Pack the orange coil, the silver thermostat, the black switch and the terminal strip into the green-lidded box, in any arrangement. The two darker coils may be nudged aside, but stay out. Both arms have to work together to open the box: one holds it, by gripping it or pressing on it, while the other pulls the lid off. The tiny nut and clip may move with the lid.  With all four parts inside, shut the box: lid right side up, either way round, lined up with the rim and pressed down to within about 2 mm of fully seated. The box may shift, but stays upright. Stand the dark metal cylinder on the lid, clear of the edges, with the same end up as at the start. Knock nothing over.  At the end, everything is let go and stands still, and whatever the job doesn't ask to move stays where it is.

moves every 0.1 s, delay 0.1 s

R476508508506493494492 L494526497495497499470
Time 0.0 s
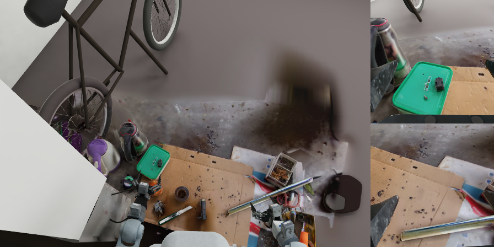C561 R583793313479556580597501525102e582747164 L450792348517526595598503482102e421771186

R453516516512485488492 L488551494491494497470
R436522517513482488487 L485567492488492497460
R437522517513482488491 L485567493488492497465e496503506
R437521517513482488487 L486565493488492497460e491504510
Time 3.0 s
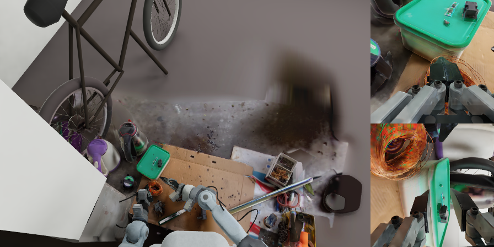C561 R458834350417530547473405515027e575790245 L440836343502551586600493501000e415774193

R485514505 L504516516
R488511505e495499516 L505515515
R491508505e500498516 L504511512
R491505504 L504508510
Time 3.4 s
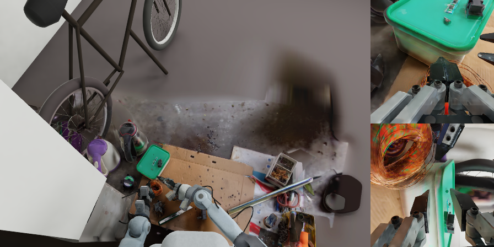C561 R453838352417530548474405515027e572790249 L441841349502550586600493501000e417778199

R494504503 L503505507
R496501502 L503504505e496502508
R499501501499500500473e505497508 L502503503e494501506
R499500500499500500473e507496509 L501502503
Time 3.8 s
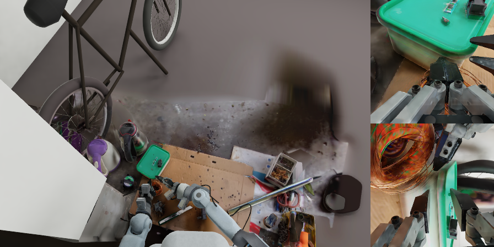C561 R451839353417531547474405515022e571790252 L442843352502550586600493501000e417779202

R500500499500499499484
R500502499500499499492
R501502499500500500493
R501502499500500500493
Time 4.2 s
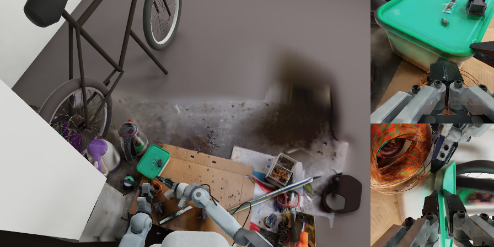C561 R450839353417531547473405515008e572789254 L442843352502550586600493501000e416780203

hold
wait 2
R500501499500498500493 L500500499
R499501498499496500493
R499499497498496499493 L499500498
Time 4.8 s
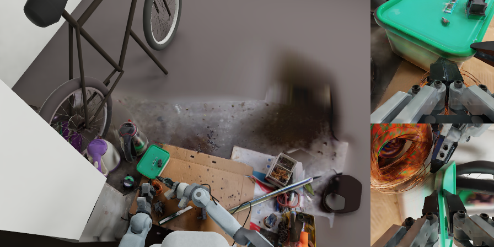C561 R450839353416530546473405515008e573789255 L442843352502551586600493501000e416780203

R498497497497497499493 L499500498
R498495497497497500493e508495511 L499499498
R497493497497497500493e509494512 L499499498
R497493497497496500492 L499499499
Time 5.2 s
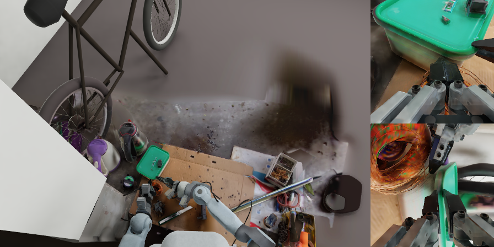C561 R451838352415533541472406518009e574788258 L442844351502551586600493501000e416779203

R496491497497496500492 L498499499
R496490498497497500492 L499498500
R496489499497497501492 L499498500
R496489499497496501492e504495512 L499498500
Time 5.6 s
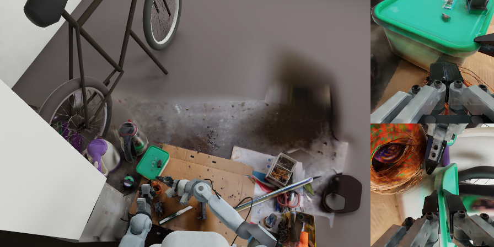C561 R450837351414536536470407522009e576786261 L442844351503551586600493501000e416779202

R496490499497496501492e505494514 L499498501
R496490499497496501492 L499498501
R496490499497497501492 Le495499502
R497488499498498500492 Le495499502
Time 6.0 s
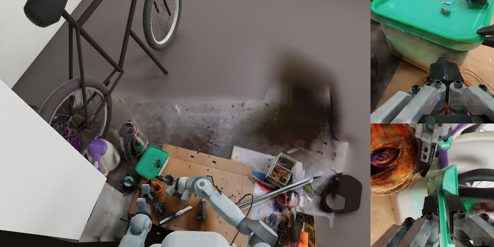C561 R450835351413538531469408526009e578785265 L442844351502551586600493501000e416779202

R497485499e506495508
R496485498e507495508 L502499501
R495487497
R496491500
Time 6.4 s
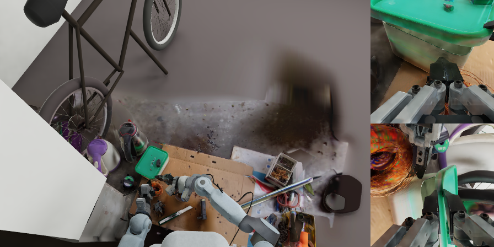C561 R450832351413539529468409527009e579783267 L442843351502550586600493501000e415779202

R498493502
R498494502
R498494501
R498494501
R498494501
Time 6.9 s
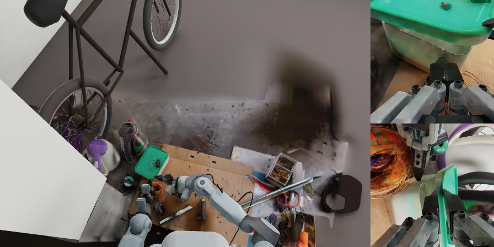C561 R450831350413539529468409527009e579783267 L442843351502551586600493501000e415779203

R498495502
R499497502
R499498501
hold
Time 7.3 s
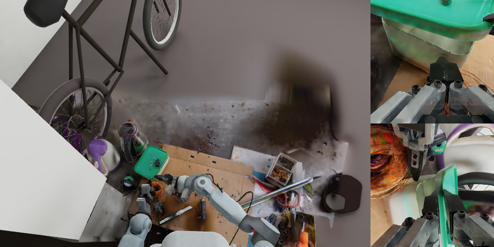C561 R449830351412538529469409526009e580783267 L442843351502551586600493501000e415779202

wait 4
R517501496501497501492 L499493486495493501514
R534503491503495501492 L498486472490486503513
R547507492504496500492 L506481471488482503540
R543505490504495501492 L508484476487479504540
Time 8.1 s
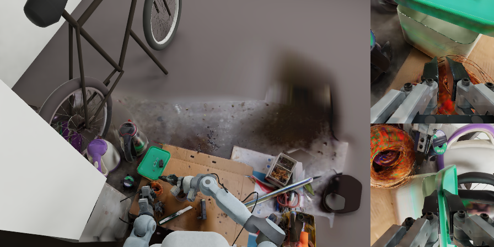C561 R458830349410536526469407522009e586781266 L440841343488560579599498516015e422780199

R541505488503495501492 L510486479486479504531e549518513
R543506490503496500492e533480499 L511487481486479503513e548517522
R543507489503496500492e533478501 L509488489491485503500
R525505493502496499492e518487502 L510494498497494500500e513506512
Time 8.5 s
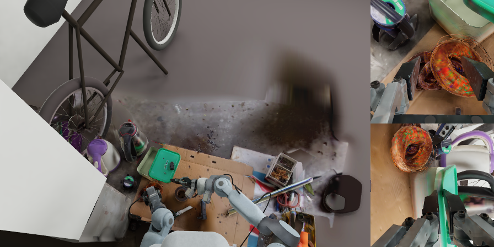C561 R474831345408532522471406515009e598776264 L442837334463572558589510544051e441786203

R509505497e505496501 Le487503508
R516503494501498500492 L499499497498497501500
R531508491502496500492 L501499497498497501500
R540515491501496499492e521481505 L504500500e488503509
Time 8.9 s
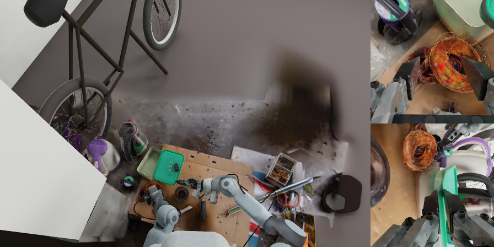C561 R482831343407531518470405511009e603771264 L443836333459574554587512548052e443787206

R537517492500496499492e518480510 Le476502511
R535518492500496499492 L499499502
R527516494500497499492 L501499501
R520513496e507488510 Le482500509
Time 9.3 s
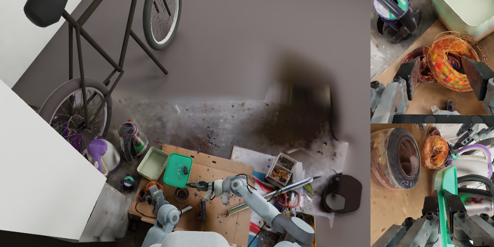C561 R495836340406531513470405509009e609765266 L444836333459574553586513549052e438788209

R510507499e506489510 Le479500509
R506506499 L499498502
R502502499
hold
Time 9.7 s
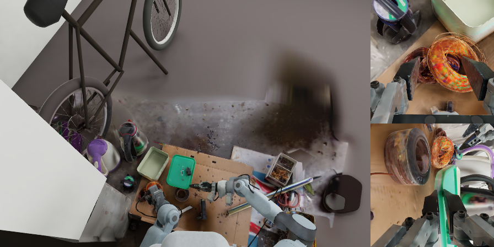C561 R499839339406531513470405508009e611763268 L444836333459574554586513549052e435788211

hold
hold
hold
hold
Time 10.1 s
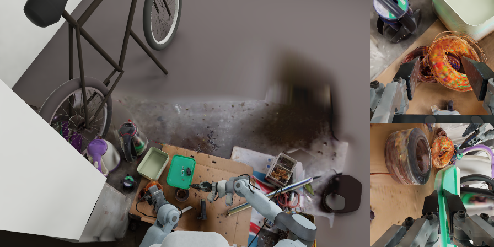C561 R499839339406531513470405509009e611763268 L444836333459574553586513549052e434788211

hold
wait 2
L496511503499500498500
L491521507498499497500
L485525508498498498500e478500516
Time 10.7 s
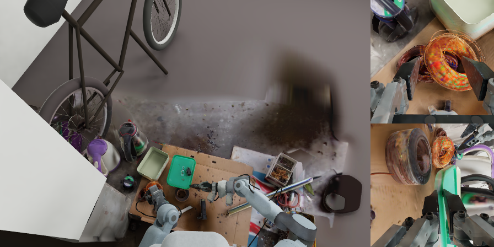C561 R499839339406531513470405509009e611763268 L444839334461575553587511548052e433788212

L487524508498499499500e472499519
L489518507
L494514505
L496510502
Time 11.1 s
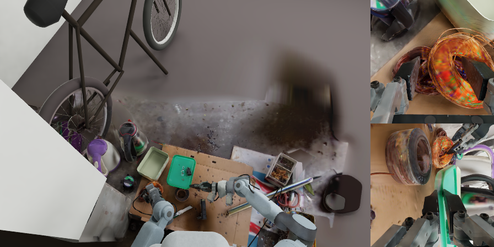C561 R499839339406531513470405509009e611763268 L439847336462577551586510549052e425788217

L497507501e486498509
L498504501500500499460e486498509
L499501501500500500460
L500500500500500500460
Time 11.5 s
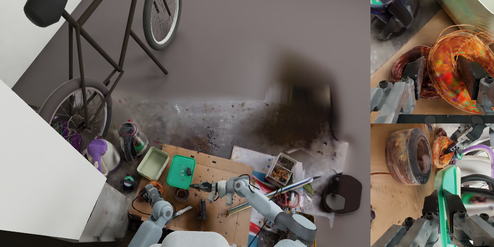C561 R499839339406531513470405509009e611763268 L438849337462577551586510549035e422787220

L500501499499500500471
L500501499499500500472
L500501500500500500472
hold
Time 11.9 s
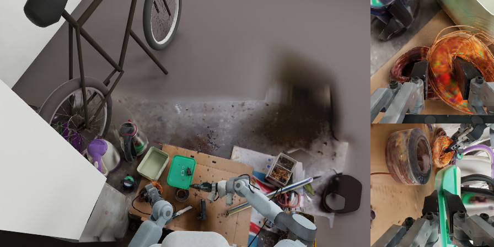C561 R499839339406531513470405509009e611763268 L438849337462577551586510549029e422787220

hold
hold
hold
L501485498
L502470496501500499490
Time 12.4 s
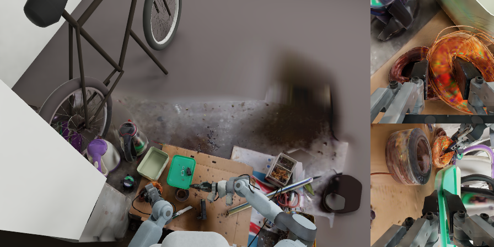C561 R499839339406531513470405509009e611763268 L438848337462577550586511549029e422787219

L504458499504500497490
L504457500504500497490
L503460516505500495490e493500510
L503461532508500493490e490501521
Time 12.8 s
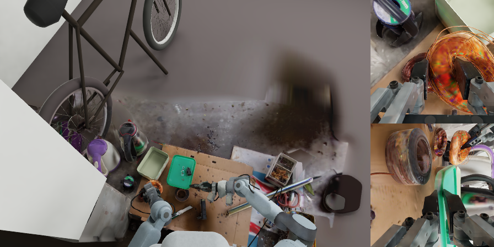C561 R499839339406531513470405509009e611763268 L440835336465578552587506549029e422787219

L499473549510499494490
L500489555509500493490
L498505557507499494490
L496509558507498495490
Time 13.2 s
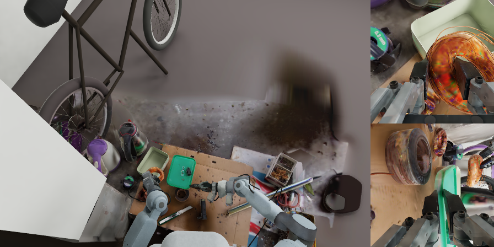C561 R499839339406531513470405509009e611763268 L441828354473574562587491549028e420788229

L497512558506499495490e495499540
L497512558506499495490e495498540
L497508544505499497490
L499506529503499497490
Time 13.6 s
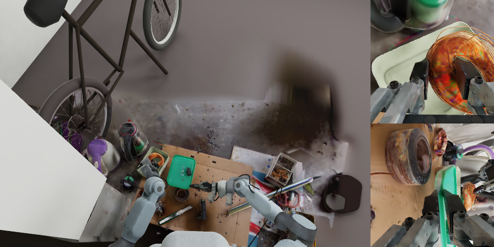C561 R499839339406531513470405509009e611763268 L440832377477570568585480549028e419789243

L500503514
L499499505
L500498502
L500497502
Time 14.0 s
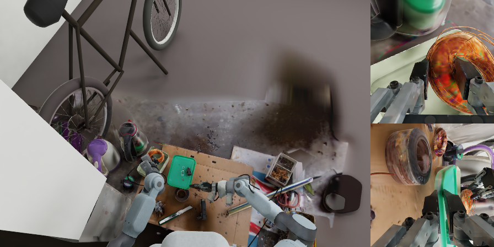C561 R499839339406531513470405509009e611763268 L440834382479569569585478549028e420789247

L500497502
L500497501
L500498501
L500498501
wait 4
L500513500
L500526500
L499536498500500500490
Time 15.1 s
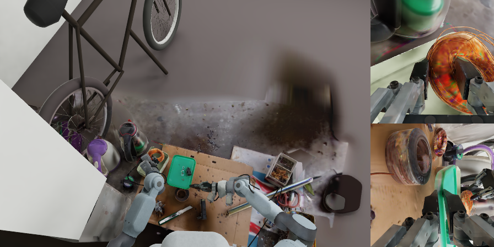C561 R499839339406531513470405509009e611763268 L440835383479568570584477549028e420789247

L500538497
L500535497
L501530497
L501520498
